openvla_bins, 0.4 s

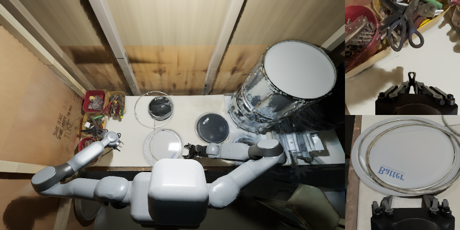R 85 283 1357, -60 19 78, 16 -92 34, 70. L -436 187 1314, -27 13 95, 58 -77 27, 17. Camera 1381, -1 -35 -94

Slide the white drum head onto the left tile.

63 125 130 128 128 128 201 128 128 128 128 128 128 0
